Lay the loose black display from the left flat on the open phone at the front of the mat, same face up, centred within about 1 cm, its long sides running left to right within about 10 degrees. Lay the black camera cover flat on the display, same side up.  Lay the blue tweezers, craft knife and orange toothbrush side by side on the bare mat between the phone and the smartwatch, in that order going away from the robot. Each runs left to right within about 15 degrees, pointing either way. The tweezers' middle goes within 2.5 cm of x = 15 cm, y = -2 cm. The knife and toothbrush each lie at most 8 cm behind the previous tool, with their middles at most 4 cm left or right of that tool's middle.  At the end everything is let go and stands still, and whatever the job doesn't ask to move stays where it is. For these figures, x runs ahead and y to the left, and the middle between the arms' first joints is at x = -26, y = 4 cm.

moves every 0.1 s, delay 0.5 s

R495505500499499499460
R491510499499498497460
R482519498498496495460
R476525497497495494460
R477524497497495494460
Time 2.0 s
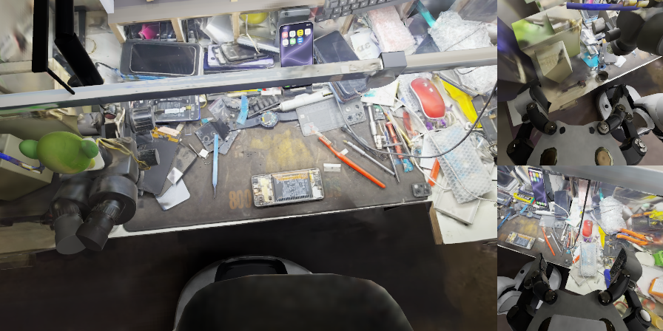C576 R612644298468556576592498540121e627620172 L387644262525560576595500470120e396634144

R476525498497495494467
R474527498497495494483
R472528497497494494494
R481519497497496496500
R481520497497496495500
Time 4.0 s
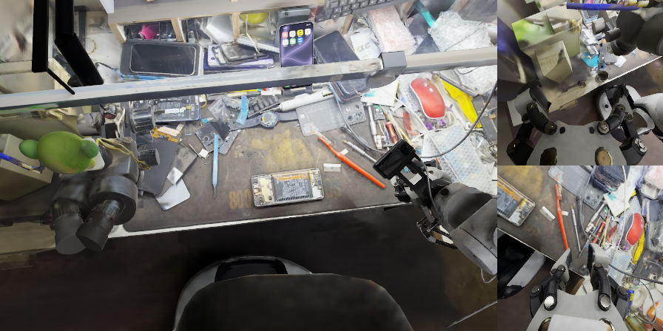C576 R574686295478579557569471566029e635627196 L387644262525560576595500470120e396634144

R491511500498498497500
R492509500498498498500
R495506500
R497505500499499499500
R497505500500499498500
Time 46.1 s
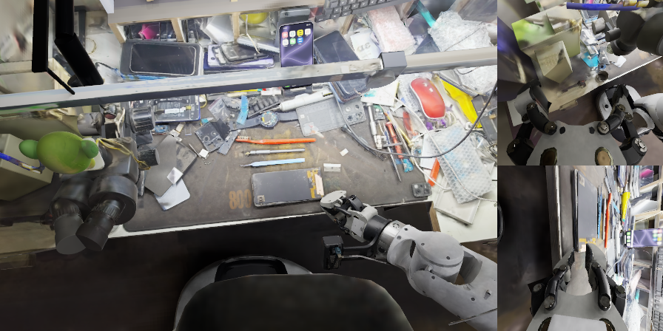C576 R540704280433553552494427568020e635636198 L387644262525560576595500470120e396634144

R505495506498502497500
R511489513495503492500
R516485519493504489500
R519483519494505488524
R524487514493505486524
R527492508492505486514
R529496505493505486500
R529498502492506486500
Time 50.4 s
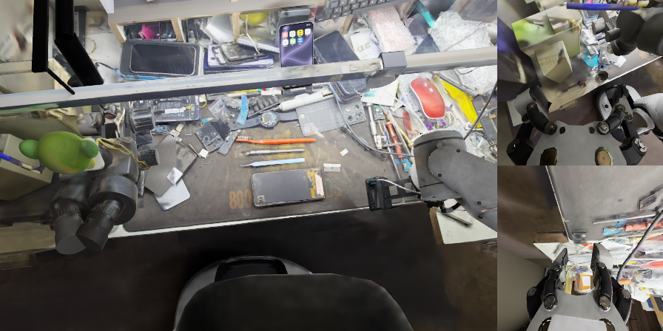C576 R597701286532595503491500600043e627615231 L387644262525560576595500470120e396634144

R506518497e494489506
R507509500
R503504501500500499473
R501502500499500500473
R500501499499500500483
R500501499500500500487
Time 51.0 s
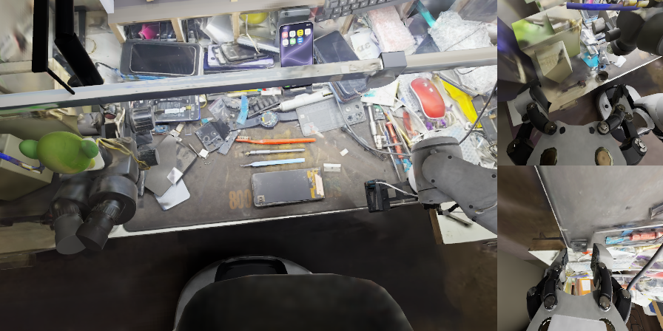C576 R598707286531595504491499600043e627615232 L387644262525560576595500470120e396634144

R500501499500500500487
R500501499500500500487
R501497499
R501493499
R500485500e493479498
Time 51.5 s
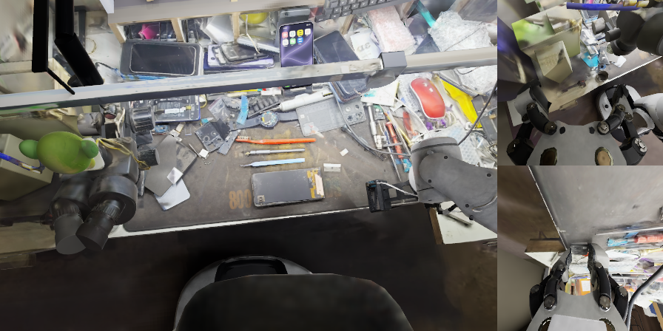C576 R599709287532595503490500600030e626614233 L387644262525560576595500470120e396634144

R499480501e490473497
R502481503
R501487502
R500494500e495489499
R500498500e495491501
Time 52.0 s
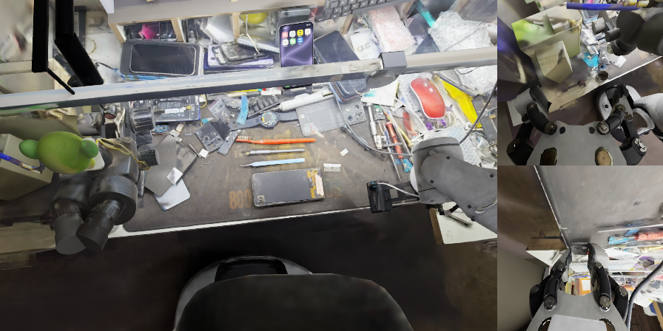C576 R600708286532595503490500600030e626613232 L387644262525560576595500470120e396634144

hold
hold
hold
hold
R493499501
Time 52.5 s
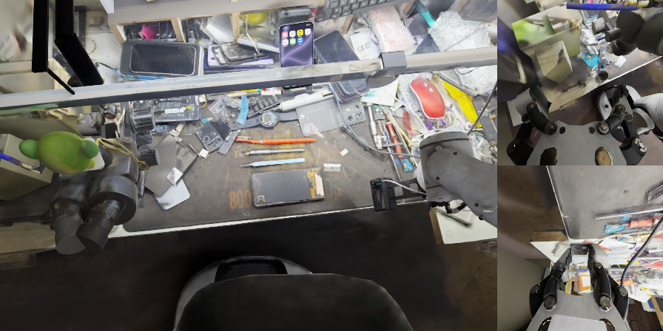C576 R599701286532595503491500600030e623605231 L387644262525560576595500470120e396634144

R487499501
R475500501
R467500501e476483524
R471500501e478485521
R472500501
R467500501
R464499502
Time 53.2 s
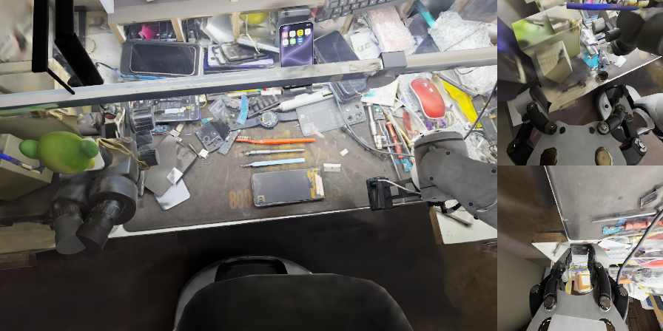C576 R596701287532595504491499600030e620602233 L387644262525560576595500470120e396634144

R478500502
R477500502
R469500502
R463499502
R478500501
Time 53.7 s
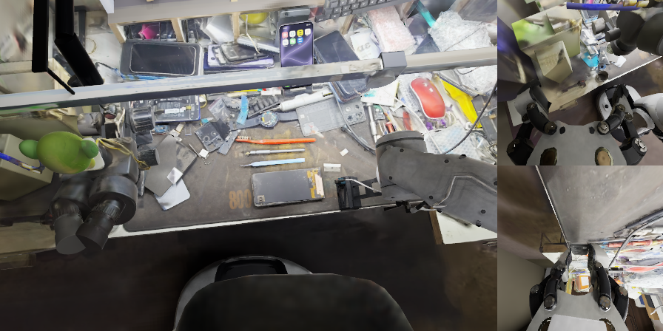C576 R579700287532595503491499600030e609596243 L387644262525560576595500470120e396634144

R477500502
R469500502
R463499503
R477500502
R477500502e477496507
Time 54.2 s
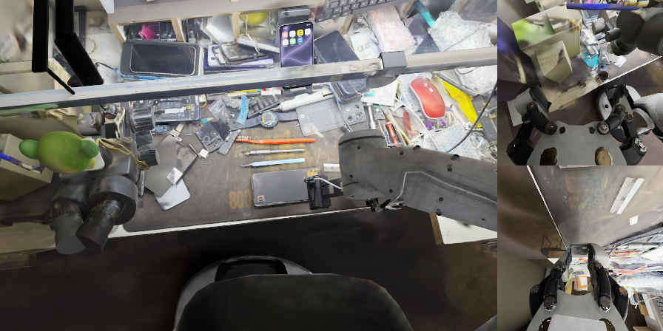C576 R565700287532595504491499600030e597593252 L387644262525560576595500470120e396634144

R469500501e470496509
R463499502
R477500501
R476500502
R469499502
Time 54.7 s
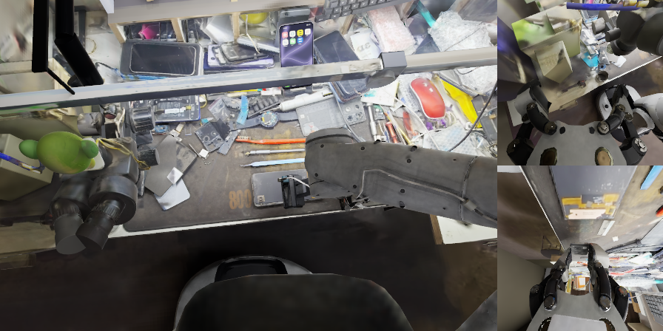C576 R553700288532595504490499600030e588593257 L387644262525560576595500470120e396634144

R464500502
R478500501e477498502
R482503500e478498500
R482503502
R481504502
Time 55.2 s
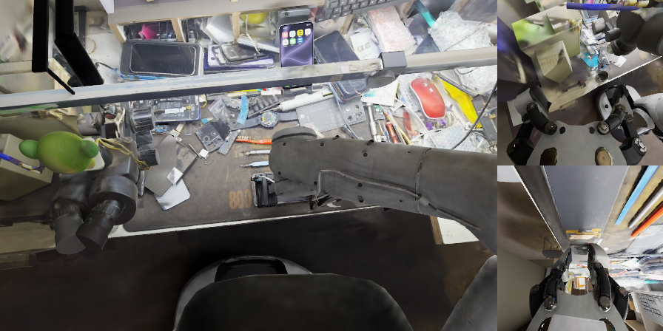C576 R538700288533595503491500600030e574592260 L387644262525560576595500470120e396634144

R487503501
R492506500
R494508500
R495509499e489501500
R496507500e490500499
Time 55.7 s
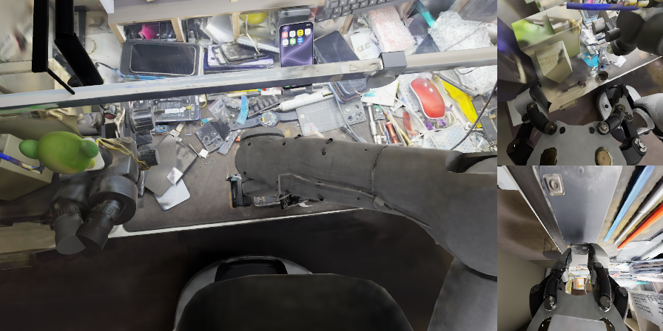C576 R527700289532595504490499600030e563593262 L387644262525560576595500470120e396634144

R498505501
R498503501
R499504499
R500505500
R500506500
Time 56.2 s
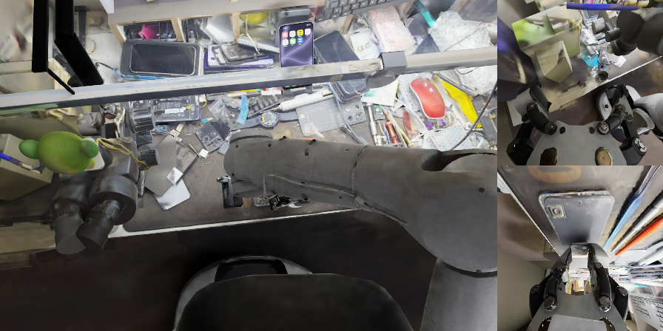C576 R522704289532595504490500600030e558595263 L387644262525560576595500470120e396634144

R500504500
hold
hold
hold
R500500500500500500515
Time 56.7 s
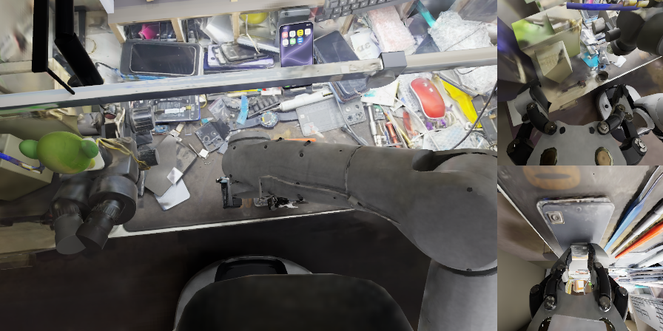C576 R522705289532595504490499600030e557595263 L387644262525560576595500470120e396634144

R500500500500500500515
R500500500500500500511
hold
hold
hold
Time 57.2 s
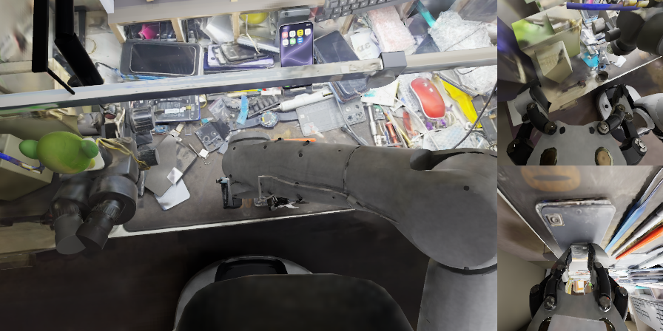C576 R522706289532595504490500600031e557596264 L387644262525560576595500470120e396634144

hold
R498494500
R496487499
R502472498
R510462496
R520458495
R525458493
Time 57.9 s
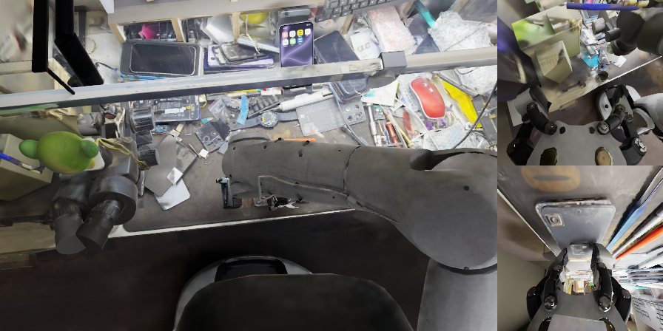C576 R522706289532595503490500600043e557595263 L387644262525560576595500470120e396634144

R520469494e517476476
R512480496e506481480
R507490499
R502496500
R501500499
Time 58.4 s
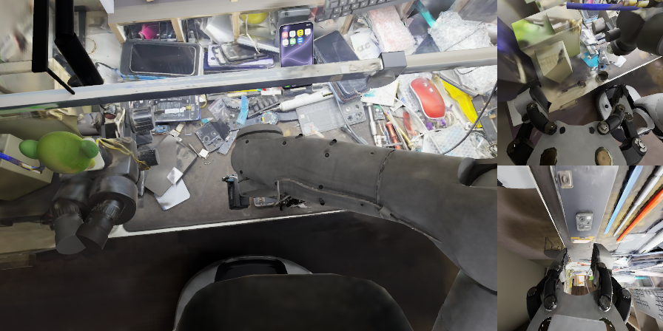C576 R526693287533594503490500600043e563588258 L387644262525560576595500470120e396634144

hold
hold
hold
hold
hold
